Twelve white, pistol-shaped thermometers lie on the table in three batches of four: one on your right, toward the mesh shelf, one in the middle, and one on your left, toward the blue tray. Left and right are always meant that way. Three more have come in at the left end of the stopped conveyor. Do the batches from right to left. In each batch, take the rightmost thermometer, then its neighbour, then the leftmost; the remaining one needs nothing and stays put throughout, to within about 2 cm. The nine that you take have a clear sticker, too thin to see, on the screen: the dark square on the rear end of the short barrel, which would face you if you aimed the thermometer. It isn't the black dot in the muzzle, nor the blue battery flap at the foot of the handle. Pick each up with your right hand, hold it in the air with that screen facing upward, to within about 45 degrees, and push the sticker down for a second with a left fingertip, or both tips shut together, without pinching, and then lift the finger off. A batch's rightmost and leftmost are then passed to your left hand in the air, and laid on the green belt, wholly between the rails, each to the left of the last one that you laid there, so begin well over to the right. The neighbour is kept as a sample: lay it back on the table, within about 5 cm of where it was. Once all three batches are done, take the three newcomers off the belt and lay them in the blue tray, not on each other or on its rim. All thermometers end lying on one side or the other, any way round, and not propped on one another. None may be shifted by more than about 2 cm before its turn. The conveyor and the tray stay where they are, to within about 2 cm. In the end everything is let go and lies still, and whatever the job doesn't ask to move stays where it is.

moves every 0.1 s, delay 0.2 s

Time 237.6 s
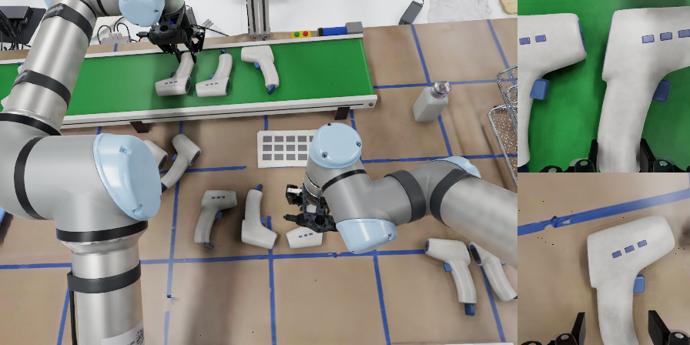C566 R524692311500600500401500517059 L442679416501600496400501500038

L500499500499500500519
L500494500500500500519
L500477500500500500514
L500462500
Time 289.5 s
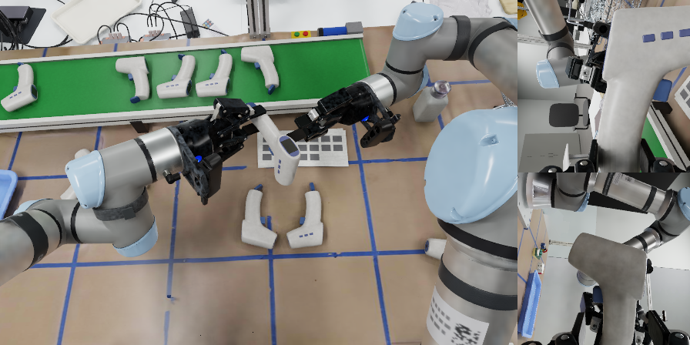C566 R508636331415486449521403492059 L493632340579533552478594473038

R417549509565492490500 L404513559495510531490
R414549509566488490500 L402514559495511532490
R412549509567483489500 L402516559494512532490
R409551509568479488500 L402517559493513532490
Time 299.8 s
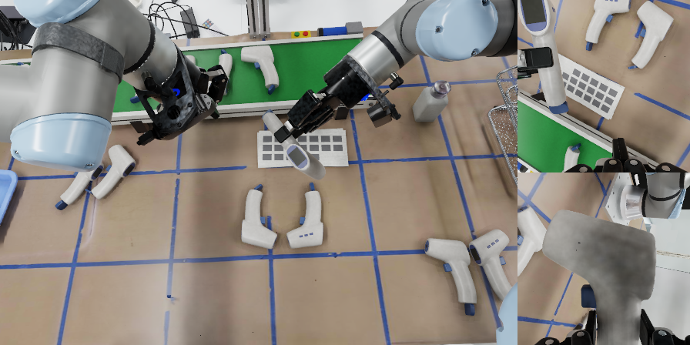C566 R504633326424548457465413466040 L477623334529594520414534462001

R501498500 L580487445502491492500
R501498500 L571497455502493493500
L563506465502494493500
L545509477501495495500
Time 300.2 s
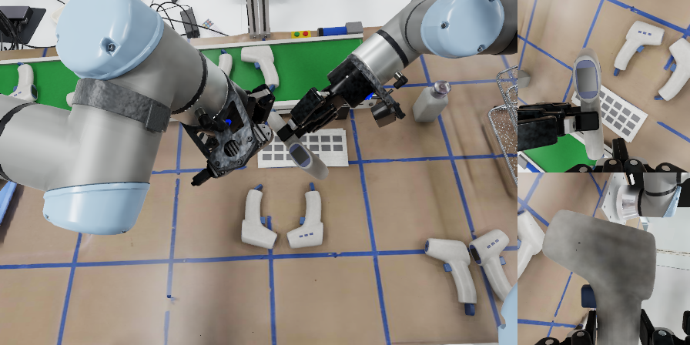C566 R505632326423547457464412468040 L496618320533591524420541457001

L530511487501497496500
L517509493
L508506497
L504503498
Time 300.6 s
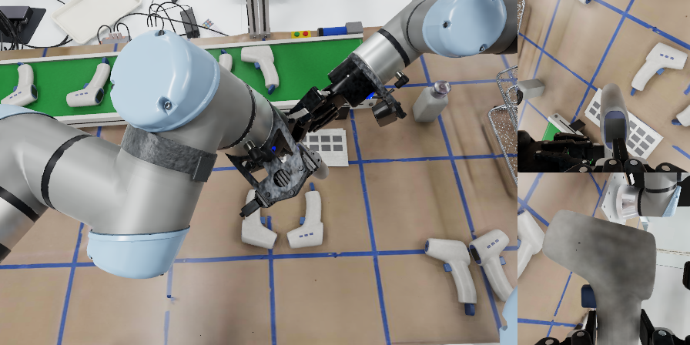C566 R505632326423547457464412468040 L509620314536589527424545454001

L502502499
hold
hold
hold
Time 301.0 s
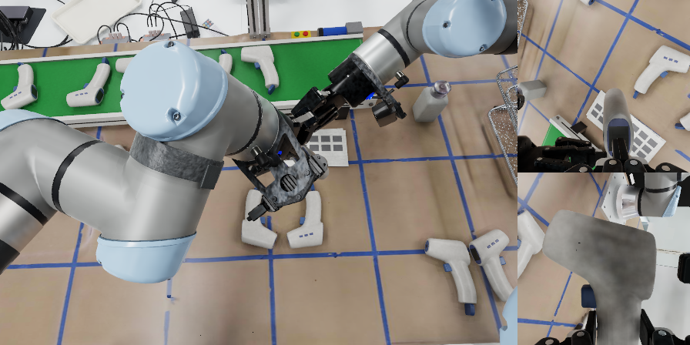C566 R505632326423547457464412468040 L510621314537589527424546454001

L501504500
L501507501500500501500
L503511503500500502500
L503515504
L504516505
L504515505
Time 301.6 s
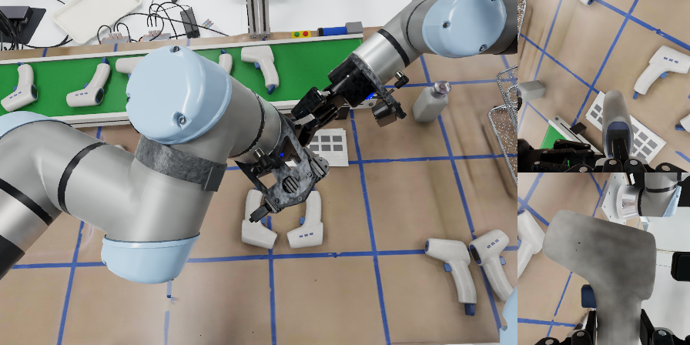C566 R505632326423547457464412467040 L511622314536589527424545454001

L504512504
L503508503
L502505502
L501503501
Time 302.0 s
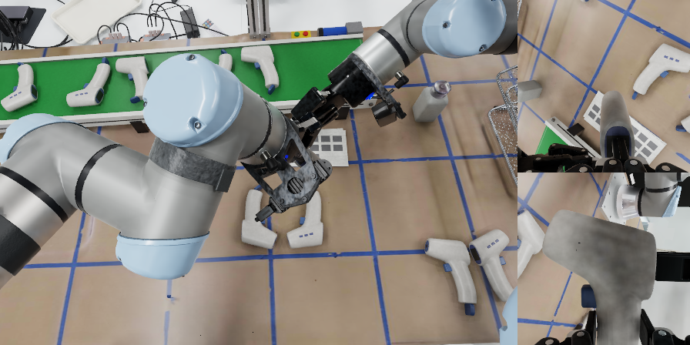C566 R505632326423547457464412467040 L512626315536589527424545454001

hold
hold
hold
hold
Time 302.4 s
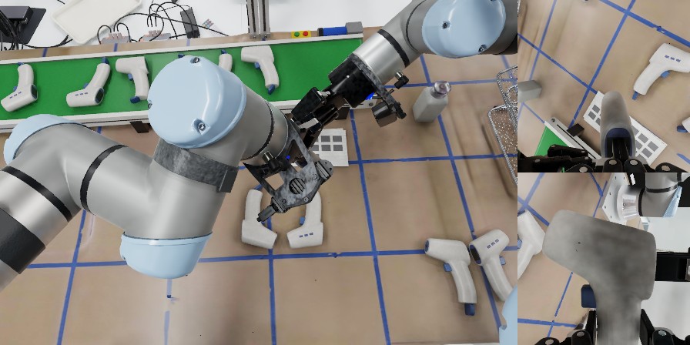C566 R506632326423547457464412467040 L512627315536589527424545454001

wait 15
L498496499
L496492498
R498500500 L491480495
R497500501501500500490 L486468492
R486507502509496500490 L479449496
R475514504516492500490 L473436501
R455526507529484499490 L466423515
R439536509540477499490 L461414527
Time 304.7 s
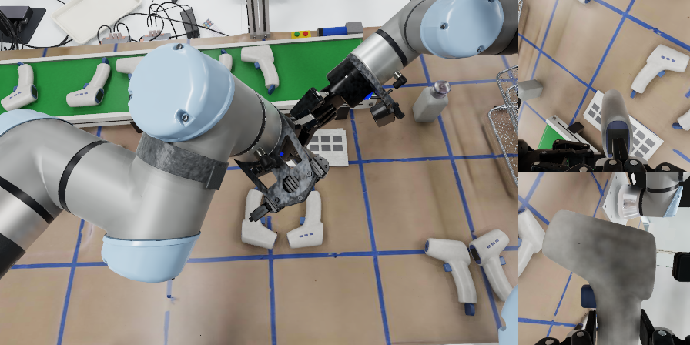C566 R504633326424548457465413465040 L509620314535590527423544453001

R426544511547469498490 L457410541
R417549512552464497490 L455409551
R412551513552459496490 L457415556500500499500
R409552515552455495490 L459422558
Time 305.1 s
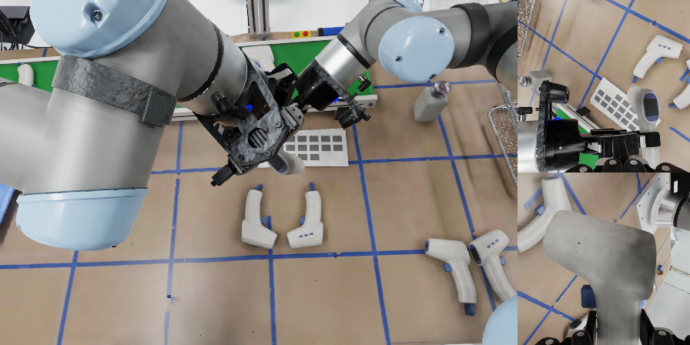C566 R491640328431561460473428436040 L501601319535589527423544453001

R407552515550452493490 L467438549
R406552515548449492490 L474453539
R406552515544447490490 L483469526
R406552515542445488490 L489482515
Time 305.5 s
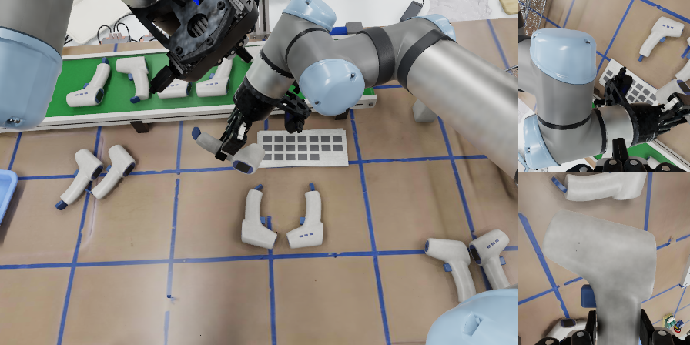C566 R470653331448579469500463407040 L491583333536589527424545453001

R406553515538443486490 L494490508
R407553515535441485490 L497495504
R408552514531440483490 L498497502
R409552514527439481490 L499498501
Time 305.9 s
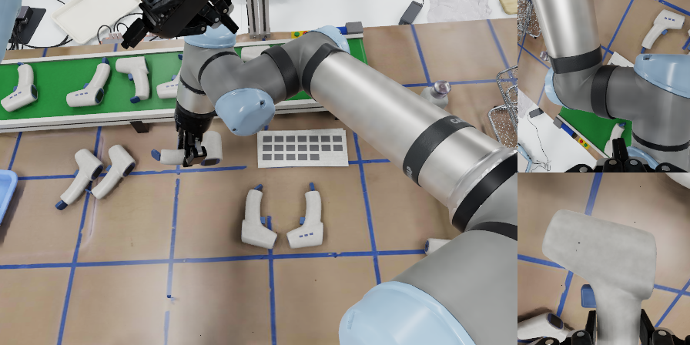C566 R448666335468593480542495409040 L488577337536589527424545453001

R418552512522445481490 L499498501
R428552510517451482490
R448551506512465486490
R465551504508476490490
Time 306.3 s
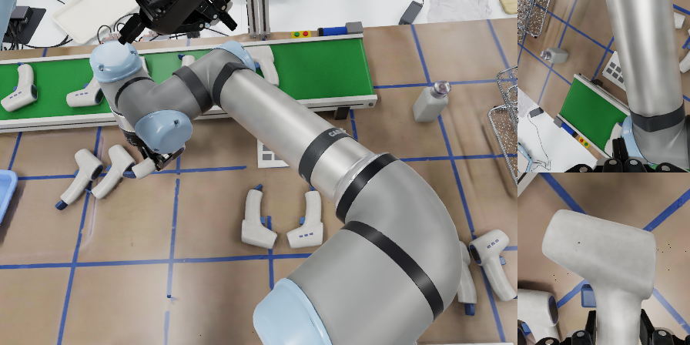C566 R426679338489599493580504440040 L488577338536589527424545453001

R480547502504486494490
R489544501502492497490
R495537501501496499490
R497531501
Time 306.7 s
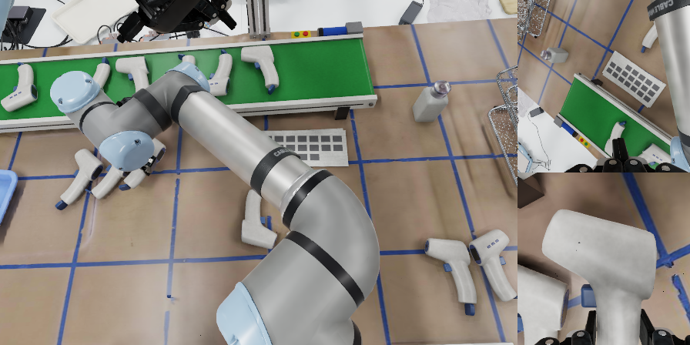C566 R416691339500600499592500461040 L488576338536589527424545453001

R499522500
R500516500
R500509500500500500517
R500505500500500500517
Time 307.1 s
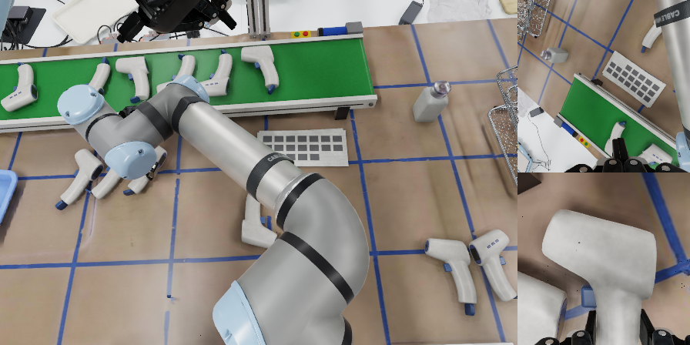C566 R415698339500600500593500463040 L488576338536589527424545453001

R500499500500500500517
R500495500500500500517
R500479500500500500515
R500464500 L499500499
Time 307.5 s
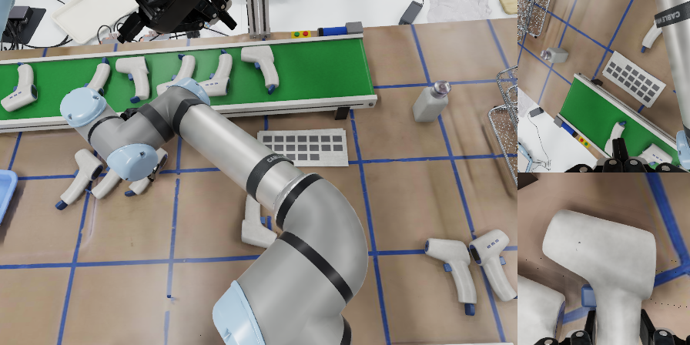C566 R415700339500600500593500463049 L488576338536589527424545453001

R504454496 L491504499498497499540
R508449492 L482509498497494499540
R524457477 L461519497493486498540
R539466463 L443530496489480498540
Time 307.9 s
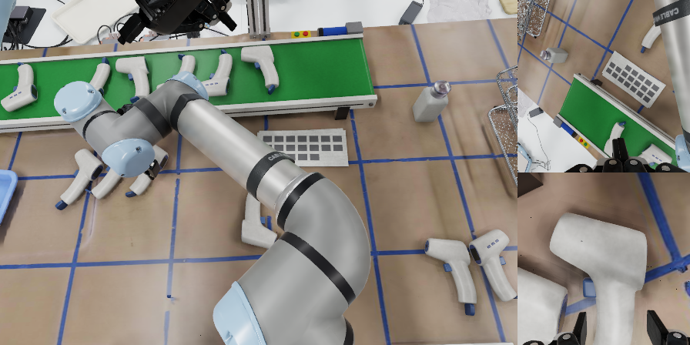C566 R416694339500600499593499463057 L487577338536589527424545453001

R555473447 L425541495486473498540
R568478435 L413550493484469498526
R576481427 L407557493483465498515
R581483423 L404562492483464499515
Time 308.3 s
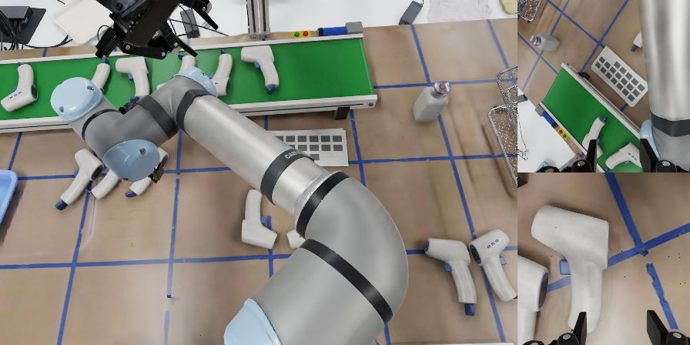C566 R423686331500600499593499463057 L475583337534591525433542439041

R576485428 L404566492483463499500
R569487435 L405568492484462499500
R552490452 L406571492484462500500
R536492466 L408574492485461500500
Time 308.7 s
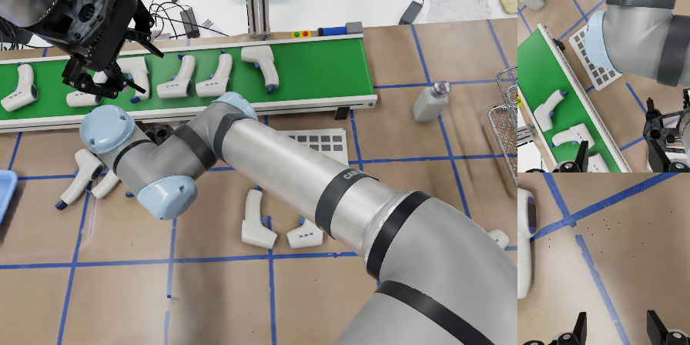C566 R442682314500600499593499463057 L452598336528594521455532417056

R522494480 L410576492485461501500
R512496489 L412579492486461501500
R506497495 L414581492487461502500
R503497499 L416583493487461502500
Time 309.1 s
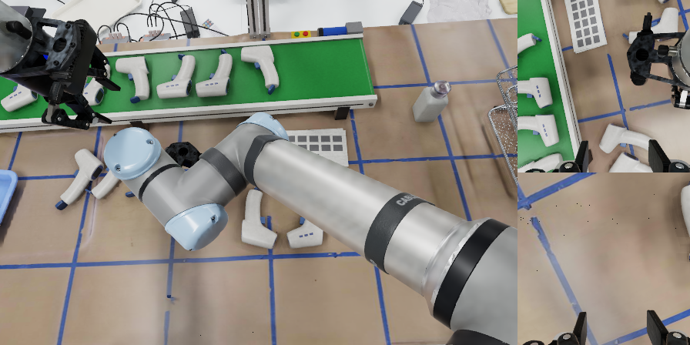C566 R452680304500600499593499463057 L430616334522596517485520403056

R501497500 L418586493488460502500
R501497501 L420588493488460503500
R500498501 L422590493489460503500
L424592493489460504500
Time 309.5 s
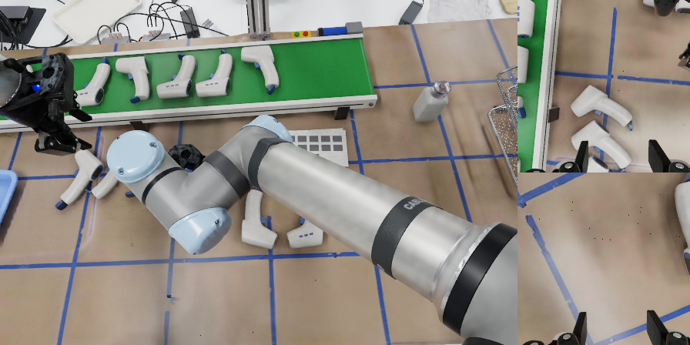C566 R453680303500600500593500463057 L410636332516598512517510402056

L426593493490460504500
L428595493491460505500
L431596493491460505500
L433596494492460506500
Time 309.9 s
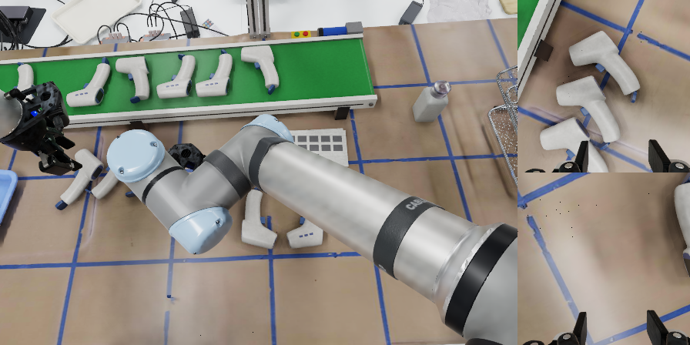C566 R453679303500600500593500463057 L391657331509599507548502412056

L441588494493464505500
L449579495494468505500
L463559496496476504500
L474541497497483503500
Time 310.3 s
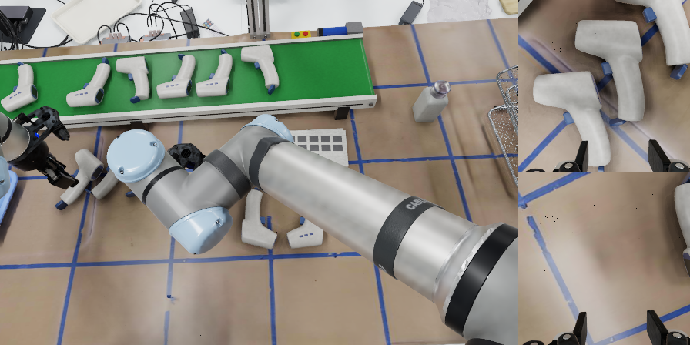C566 R453679303500600500593500463057 L376680330503600503574499433056

L485525498499490502500
L491514498499494501500
L495507499
L497503499
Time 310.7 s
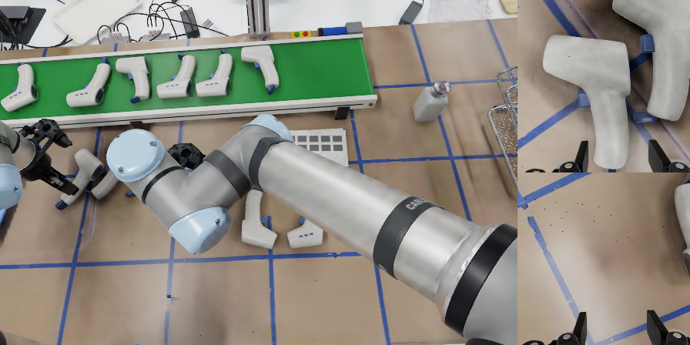C566 R453679303500600500593500463057 L368691329500600500584500445056

L499502500
hold
hold
hold
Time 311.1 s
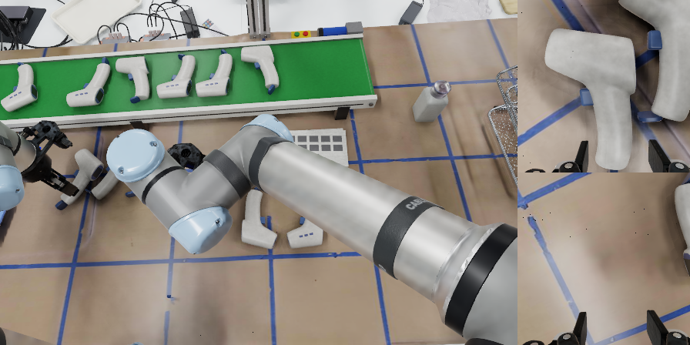C566 R453679303500600500593500463057 L368693329500600500585500447056

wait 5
L499502499
L499504499
L499507499
L499509499
L499511498
